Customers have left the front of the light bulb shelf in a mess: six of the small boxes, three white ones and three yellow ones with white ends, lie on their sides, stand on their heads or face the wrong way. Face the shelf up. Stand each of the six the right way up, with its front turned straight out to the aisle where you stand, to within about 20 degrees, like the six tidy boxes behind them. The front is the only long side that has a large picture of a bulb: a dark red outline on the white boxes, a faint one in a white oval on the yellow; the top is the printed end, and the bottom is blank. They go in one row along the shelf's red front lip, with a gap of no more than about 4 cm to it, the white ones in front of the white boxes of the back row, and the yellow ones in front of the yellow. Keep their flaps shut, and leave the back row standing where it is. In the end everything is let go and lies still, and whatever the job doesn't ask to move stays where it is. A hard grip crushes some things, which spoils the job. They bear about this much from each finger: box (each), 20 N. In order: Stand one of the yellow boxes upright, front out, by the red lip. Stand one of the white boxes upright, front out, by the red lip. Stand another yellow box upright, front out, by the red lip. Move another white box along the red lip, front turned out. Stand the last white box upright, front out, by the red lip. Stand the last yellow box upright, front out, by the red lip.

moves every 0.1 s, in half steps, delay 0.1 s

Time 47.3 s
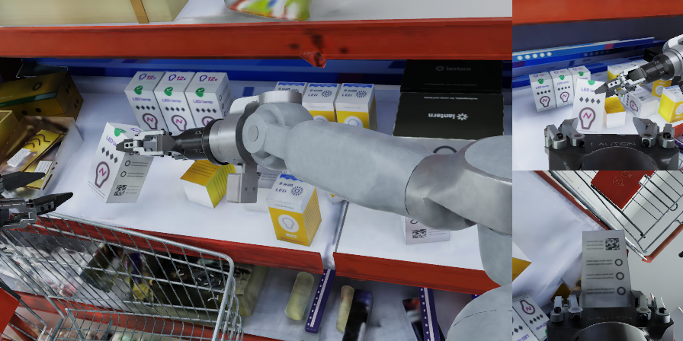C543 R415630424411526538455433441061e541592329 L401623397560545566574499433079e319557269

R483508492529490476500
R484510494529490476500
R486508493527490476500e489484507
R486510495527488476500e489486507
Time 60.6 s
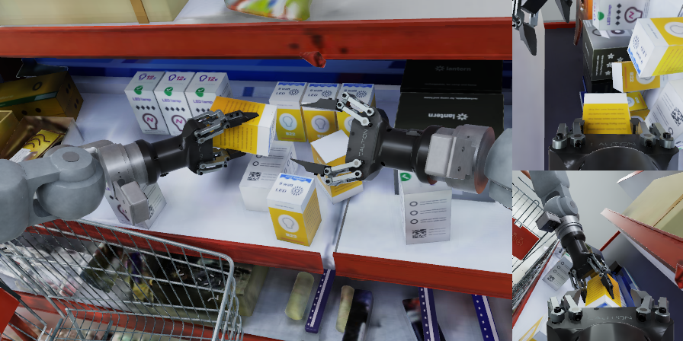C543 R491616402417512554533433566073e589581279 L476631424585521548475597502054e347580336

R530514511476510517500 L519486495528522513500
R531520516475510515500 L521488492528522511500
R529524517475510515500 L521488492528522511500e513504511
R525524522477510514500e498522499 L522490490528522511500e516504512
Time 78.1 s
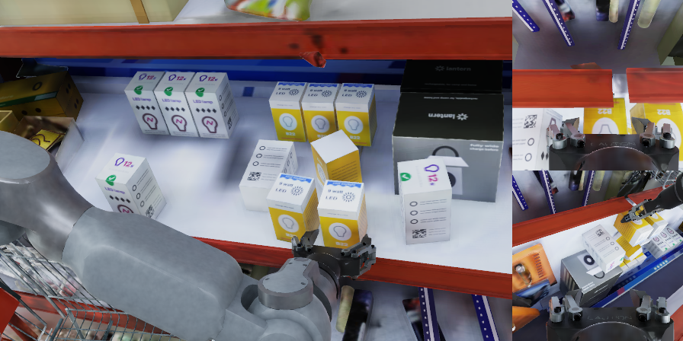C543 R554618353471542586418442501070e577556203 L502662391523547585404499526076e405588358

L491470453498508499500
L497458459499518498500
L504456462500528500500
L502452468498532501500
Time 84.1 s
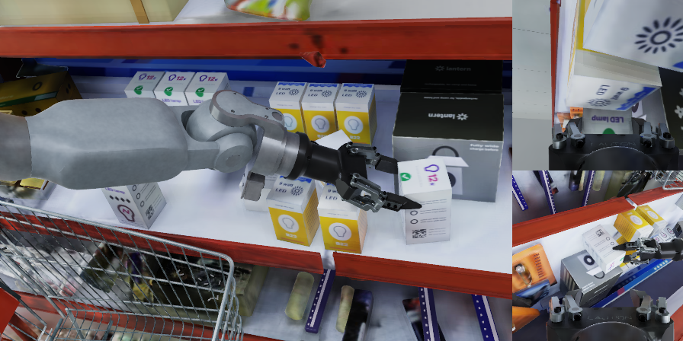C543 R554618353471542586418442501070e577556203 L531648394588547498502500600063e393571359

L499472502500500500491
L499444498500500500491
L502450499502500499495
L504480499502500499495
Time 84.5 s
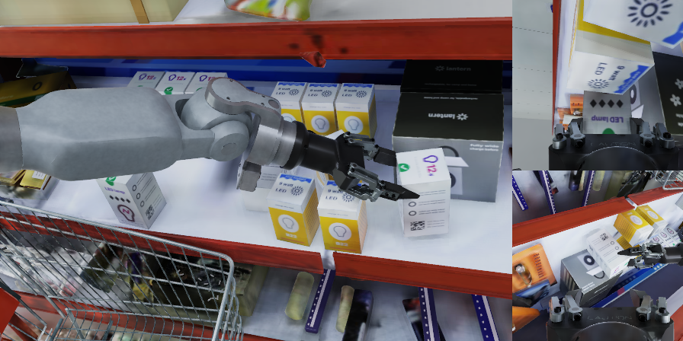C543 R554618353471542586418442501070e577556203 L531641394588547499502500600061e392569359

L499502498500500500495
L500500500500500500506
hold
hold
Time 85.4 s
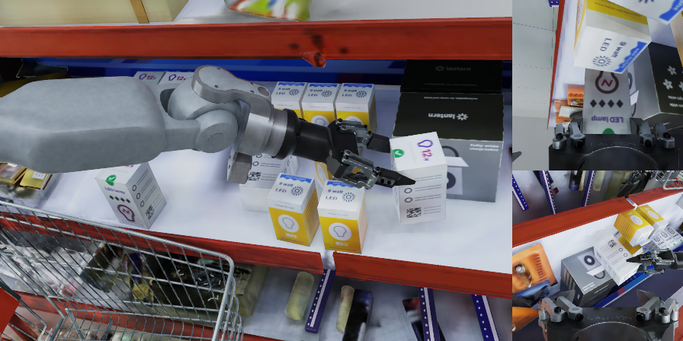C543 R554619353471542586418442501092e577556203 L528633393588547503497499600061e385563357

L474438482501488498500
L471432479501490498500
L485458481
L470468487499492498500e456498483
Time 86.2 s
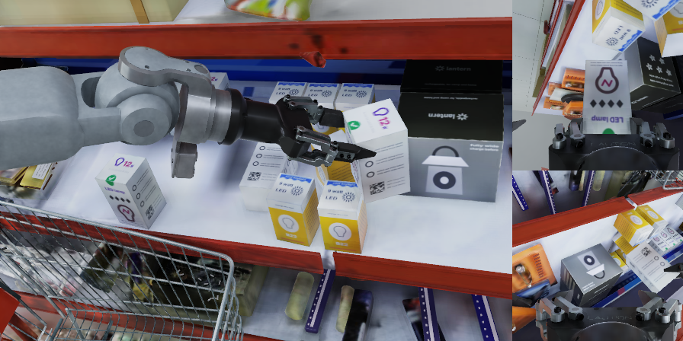C543 R554618353471542586418442501093e577556203 L513616390587545518480499598061e365557348

L443488497501490502500
L427484505500486500500
L457492495498492501500
L456494499498492501500
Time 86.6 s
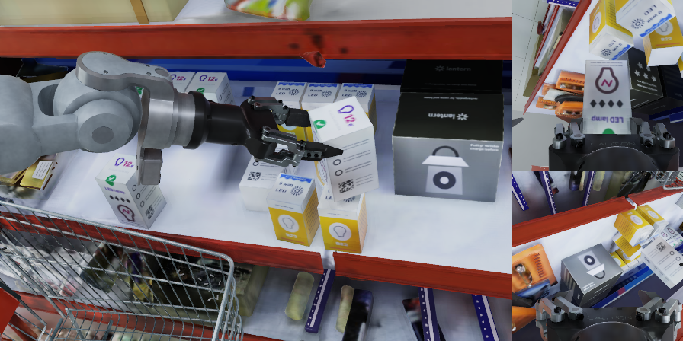C543 R554618353471542586418442501093e577556203 L502614391585546524473499596061e355556342

L442494501499490502500
L425494508499486502500e440516454
L456494499500492500500e461518471
R482504517497502497500 L456496499500492500500
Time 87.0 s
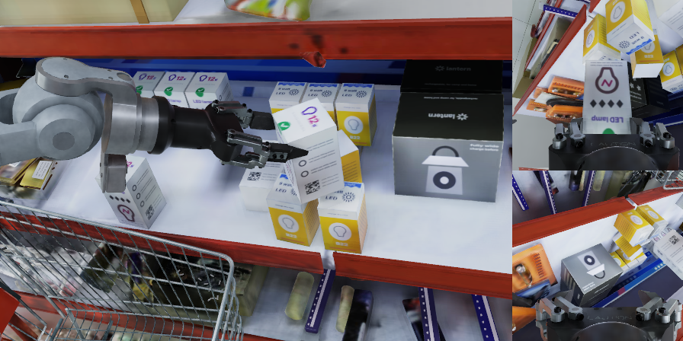C543 R554618353471542586418442501093e578556203 L492613391583547529467500594061e348557336

R466508534494504493500 L442496501501490502500
R442504545496502493500 L425496508501486502500
R460500527 L455498502500492500500
R458502528497498497500 L455498502500494500500
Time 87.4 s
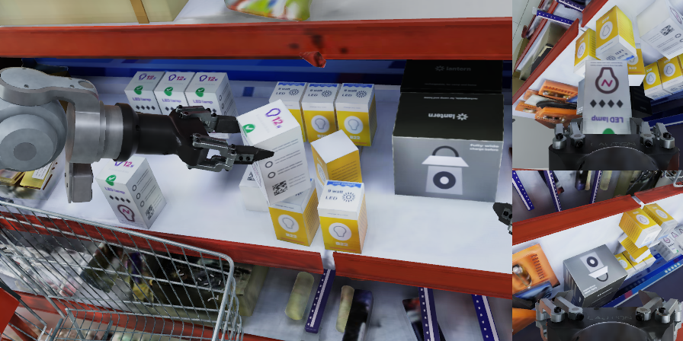C543 R549620360476547585416446506093e582559209 L480613392580548535460500592061e340559328

R458506538495502495500 L441498505501490502500
R440504547495502495500 L426498510499486502500
R460500529 L457498501501492502500e474518466
R460500527499500496500 L455498504500494500500e476522465
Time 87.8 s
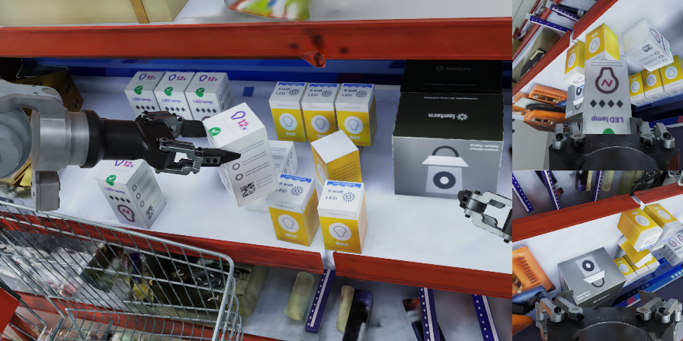C543 R542622367480551584414450510093e587563219 L469612394577549541453500588061e333561319

R462506537496502493500 L443498503500490500500
R441506543494500493500 L426496510501486502500
R464500528 L457496501501494502500
R464500526497500497500 L455498504501492502500
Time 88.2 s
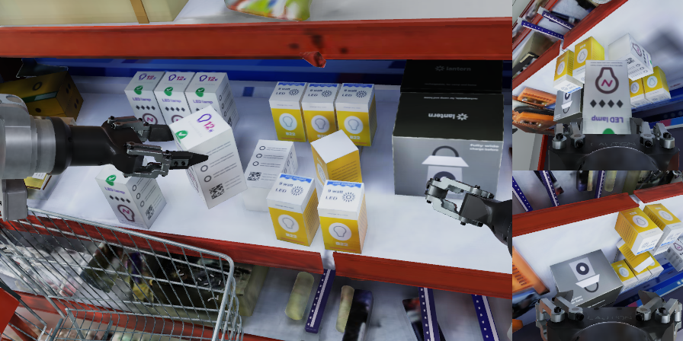C543 R535624374485555582412454514093e591568233 L457612395574550546448499585061e327564310

R464506535497504495500 L439500506499490502500
R450504545497502495500 L426498510501486502500
R454506543494502493500 L428498509501488502500
R454504545494502493500 L427500507501488502500
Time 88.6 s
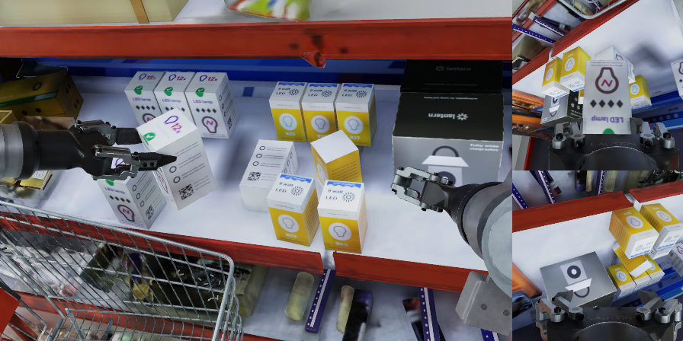C543 R526626382490559580410459518093e593575250 L443612396569552551441499580061e323567300

R461504539497502495500e494542585 L436498509500488500500
R461506539497504495500e487544584 L438498506500488500500
R458512538494504493500 L434498507501488502500
R461508533495502495500 L444498509501490502500
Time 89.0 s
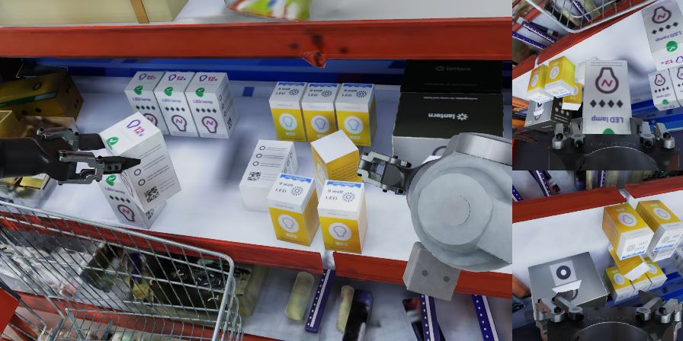C543 R520627389494562578409464522093e592581265 L431613397564552556434499576061e320570291

R466504534497502497500 L444498509501490502500
R461508539495504495500 L434500509501488502500
R468506529497502495500 L451498509501492502500
R471506531497502495500 L453500511501492502500
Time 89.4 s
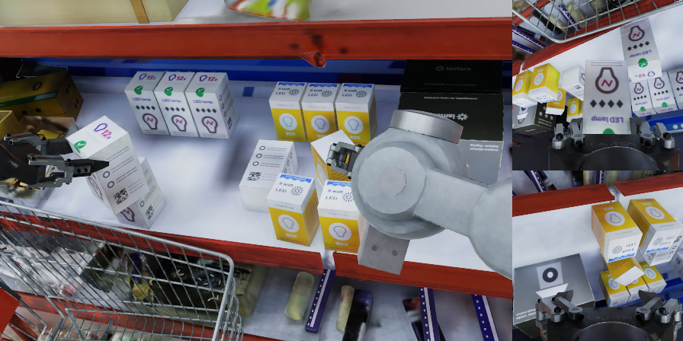C543 R511629397498565576408469525093e586585283 L418613399559553561429498570061e319572282

R469510537494504493500 L442500514501490502500
R455510541495504495500 L430504517501486502500
R461508539495504495500 L434504516502486499500e498490469
R463510539494504493500 L438508517502488499500e497486474
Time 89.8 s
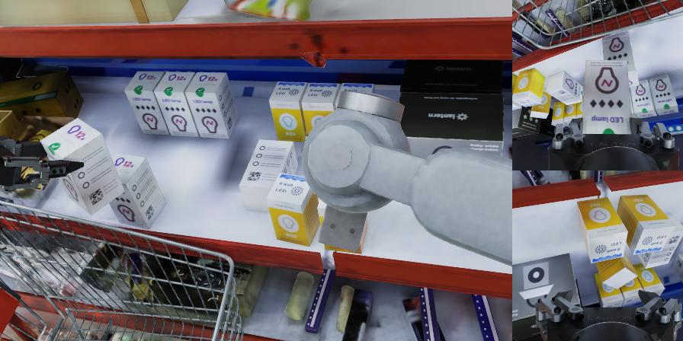C543 R504631404504568573408474529093e579587297 L406614401553554566424497564061e319573277

R465508538496504493500 L441508520501488502500
R464510537496504493500 L447510520501490502500
R467510538494504493500 L450514522501490502500
R465510538495504495500 L453520525502488499500
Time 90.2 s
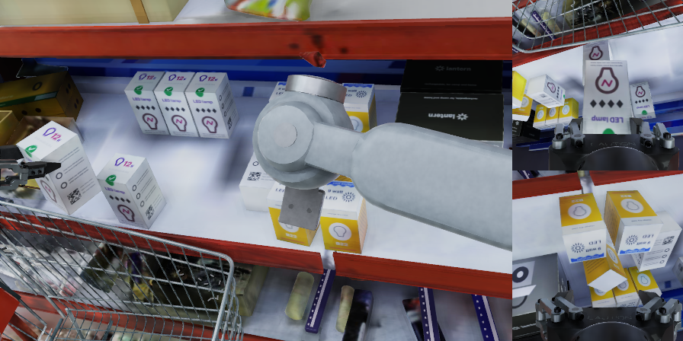C543 R497633412509570571408479532093e570586309 L396616405548554569419496559061e318572274

R467510540495504495500e452470554 L453522527502488499500
R465512538494504493500e450462555 L458528530500488500500
R468504542495504491500 L464526537502488499500
R467510538496504493500 L479530539501488498500
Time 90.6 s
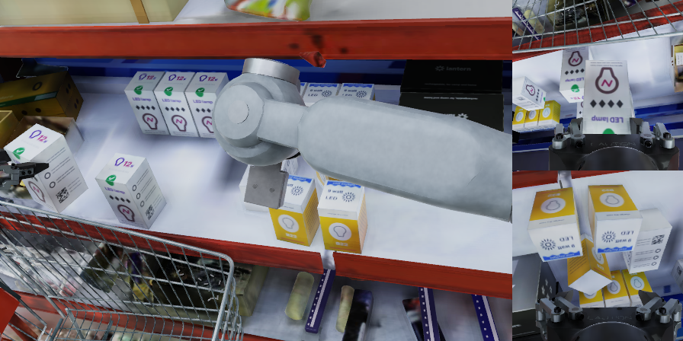C543 R491635419513572568408484535093e561583319 L389620411543552574415496553061e318572275

R469512537496504493500 L486530541501488498500
R471514537494504493500e443466542 L499532542501490498500
R469512537494504493500e441458541 L503534541503492497500
R474508542498504492500 L508540537503492497500
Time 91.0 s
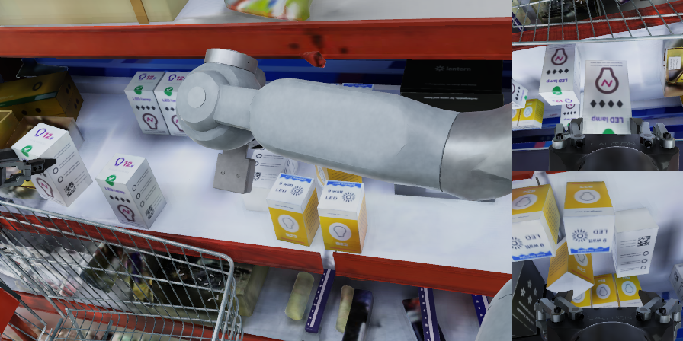C543 R484637426518575564408490538093e549580327 L387626419538550578411497546061e319571282

R469516539496504493500 L507542535501492496500
R471522539494504493500e434480530 L509546527501494496500
R473524538494504493500e433478528 L504548522501492498500
R485520537498504492500 L503550510499494498500
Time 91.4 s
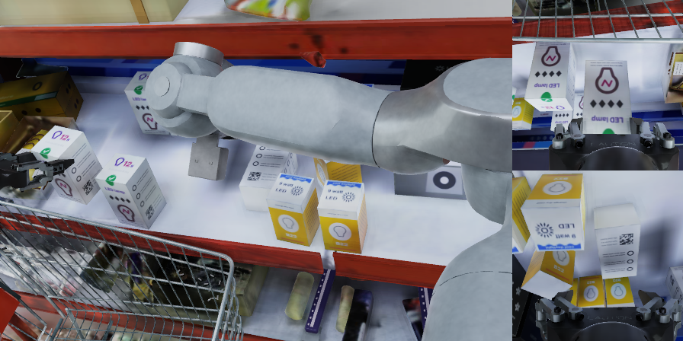C543 R477641433523576561408495540093e537576334 L389634426536547581409499541061e320571290

R489524528497504497500 L503542505
R491524521497504497500 L499536504500496500500
R496518509e477490506 L499520502
R495518505e485488504 L502516499
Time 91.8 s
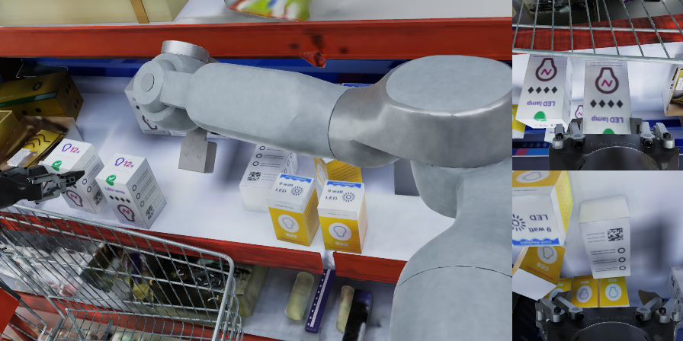C543 R475645438526576559409498542093e528576336 L389642427534547582408500538061e321571294

R500512508 L501514502
R497514505 L498518501
R495516503 L498516501
R495518503 L500516500
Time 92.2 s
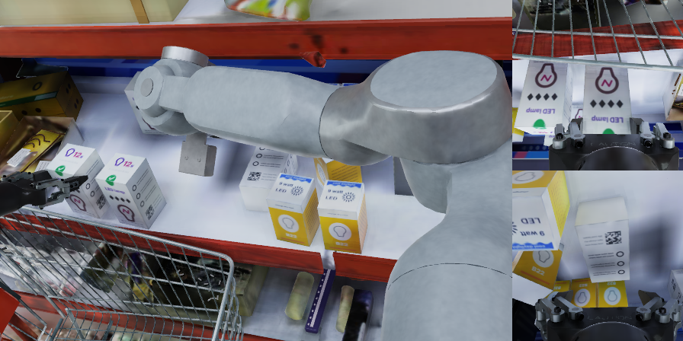C543 R475647440527576559410499543093e526575337 L389645427534547582407500538061e321571295

R495518503498500499500 L501516502
R497516503e485496504 L499514502
R499510502e490494503 L498508501e500510500
R501502502 Le499510496
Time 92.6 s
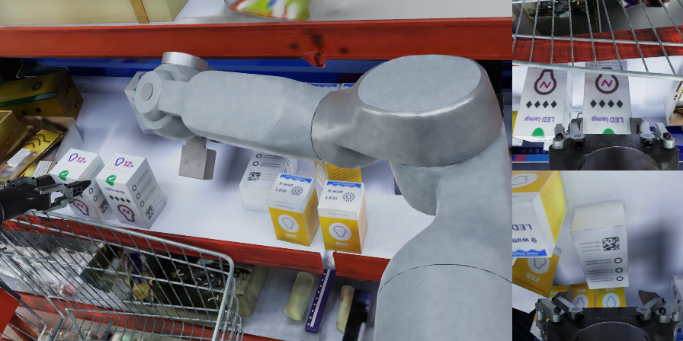C543 R474650440527577558410500543093e524575337 L389648427534547581408500538061e322571296

L499496502
L499496502
hold
hold
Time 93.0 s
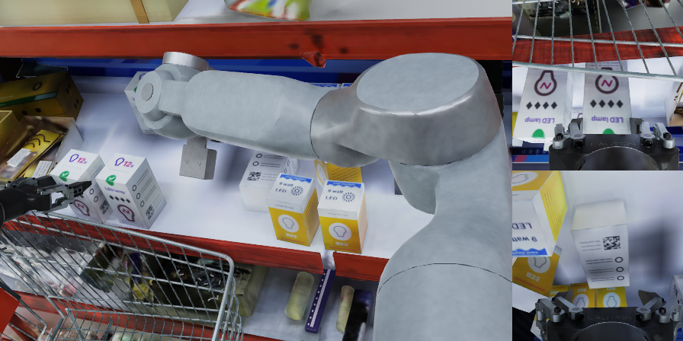C543 R474650440527577558410500543093e524575338 L389647427533547582408500538061e322572296

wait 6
L499500498500500500519
L499500498500500500519
L489486476498500501514
L481472453
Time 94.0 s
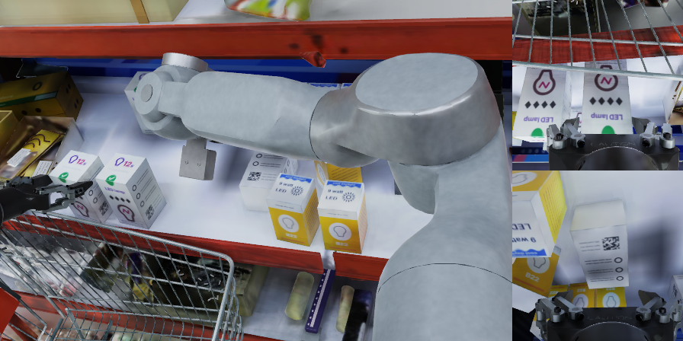C543 R474650440527577558410500543093e524575338 L389647426533547582407500538077e321572294

R496494493500496500500 L493456450497506497500
R494486485500492500500 L514454453492510494500
R495480483500490500500 L527450470487512491500
R493480483500488500500 L536452480485516490500
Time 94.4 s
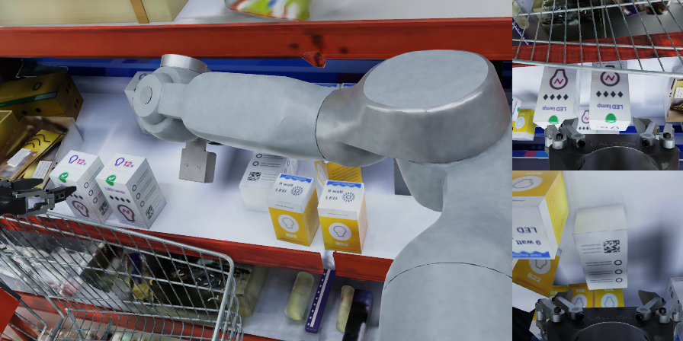C543 R473649438525577559408500539093e526574337 L389639416539552576410505543079e319570284

R493488489500492500500 L523468494492510494500
R497498495 L516474498495506495500
R499506498502496499500e504490499 L523478494490510494500
R499508498e506490498 L525470500492510494500
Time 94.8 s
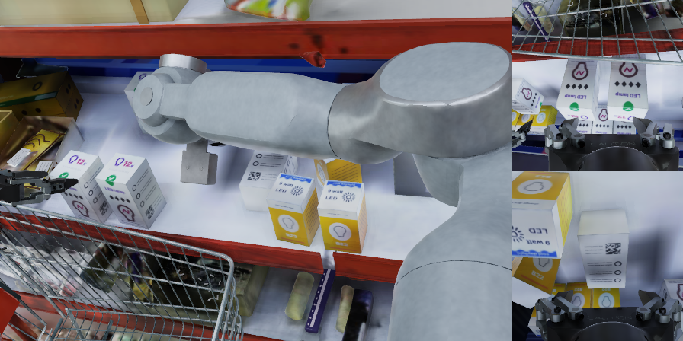C543 R471648436522576561406500534093e529572336 L394632414547555569414512549079e319570284

R506504498 L513484501495504495500
R502502499500498500500 L512488499495504497500
R502504499 L514488498493506498500
R502504499 L515484500495506495500
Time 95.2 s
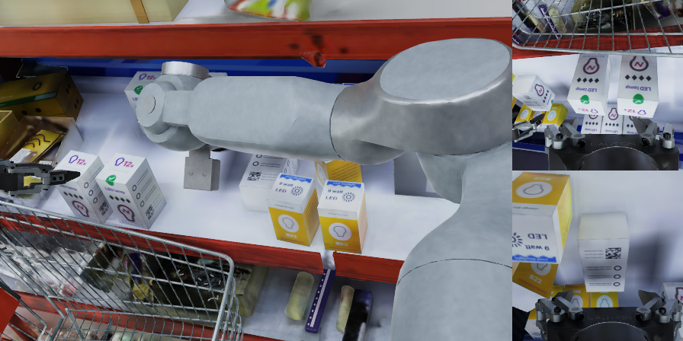C543 R471649436521576561406500533093e529571336 L397629414551557565416516552079e319570286

R502504499498498501500 L513488501497504497500
R502506499 L512490499497504497500
R504506499500498500500 L514488498495504497500
R501506498 L510488499495504497500
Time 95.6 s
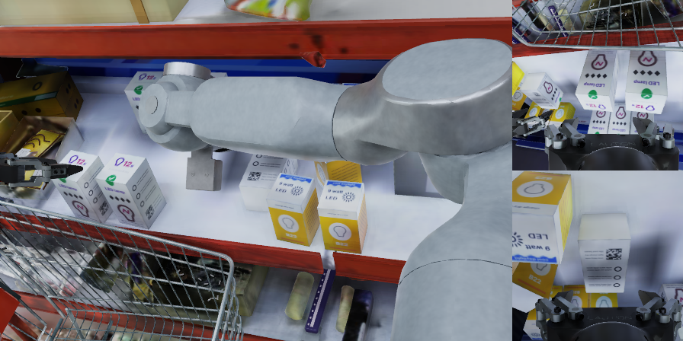C543 R471650436520576561405500532093e530572336 L399628414553557562418519553079e320570287

R504504499 L509490502
L502496501
hold
hold
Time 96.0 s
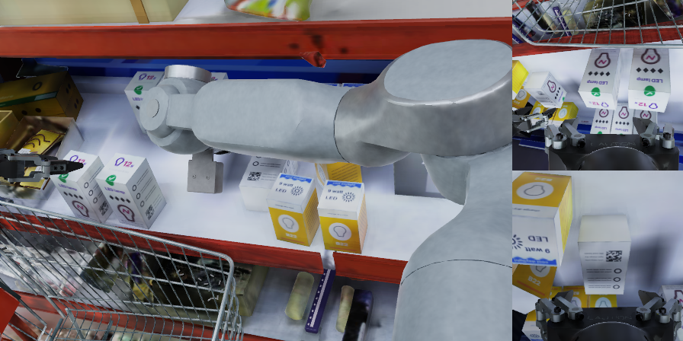C543 R471650436520576561405500531093e530572336 L400626414555558561419520554079e320571289

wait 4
R505526509500500500495 L516488498493506496500
R507552517500500500495 L532474496488512493500
R509564516498500499491 L535462501488514493500
R506554515498500501491 L533464501488514493500
R506534513500500500491e493536498 L533464501487512491500
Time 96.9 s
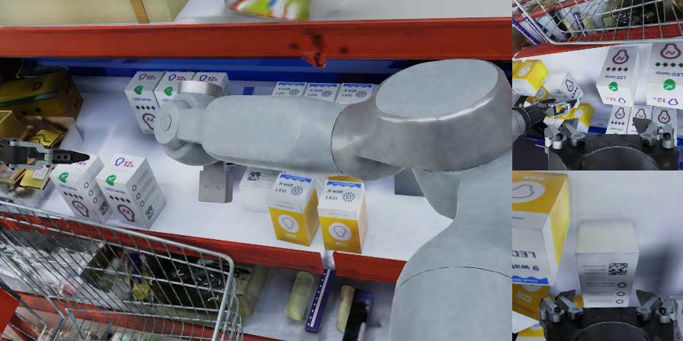C543 R472659439520577561405500531086e528577336 L406621412563560550425529559079e321570294

R504522507500500500491e497532497 L533466499485512492500
R496512501499502502491 L533466499485512492500
R498504501500502500491 L531468500486512493500
R496498501500500500491 L526478497484512496500
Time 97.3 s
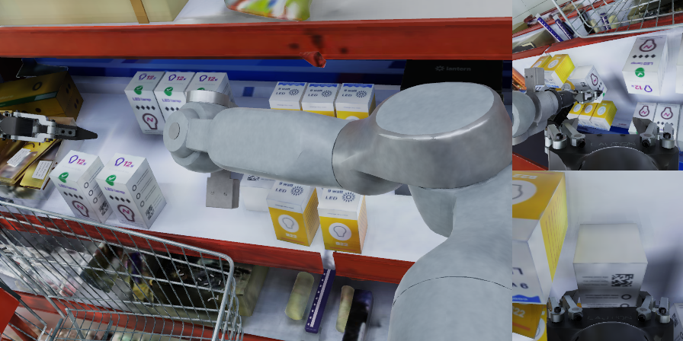C543 R473664440520577561405500531073e527581336 L416612411572559536435542563079e325564304

R498498501500500500491 L527478499484514494500
R500498500500500500491 L529476499486514493500
R498498501500500500491e503514497 L527474501486512493500
R498498501500500500491e503516497 L529472500486512493500
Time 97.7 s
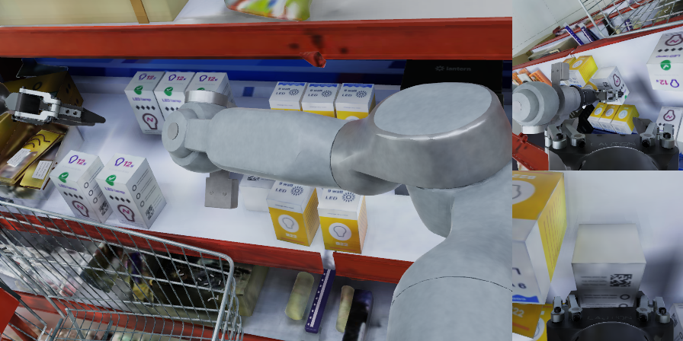C543 R473663440520576561405500531061e527582336 L423606410579558521444552565079e331552312

R499504498501500502491 L523476502488510495500
R499502498500500500495 L515484502491506498500
R499492498500500500495 L509492502494504500500e528460519
R499482498500500500495 L508492500495504497500
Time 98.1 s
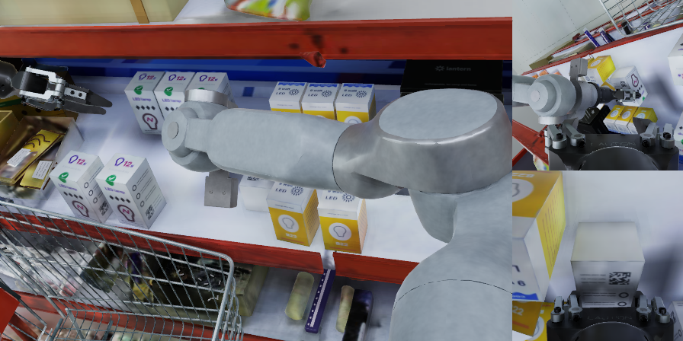C543 R473663440520576561405500531061e528583336 L428601410582557512450558564079e337543319

R500476500500500500506 L506494500496504499500
R499472504 L504496501e524470512
R499474504 L506496500496502499500e528462513
R499476502 L504498501
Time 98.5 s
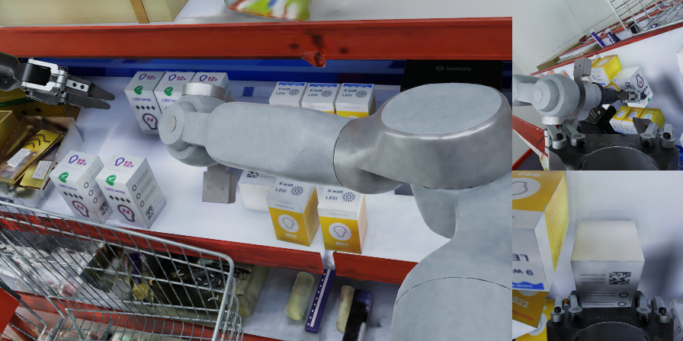C543 R473660440520577561405500531061e528582336 L430599409583556508453561564079e341537321

R499476504e506504498 L502500501498502499500
R497478505e504504499 L504496501498504499500e526472512
R497486503 Le523474510
R498492501
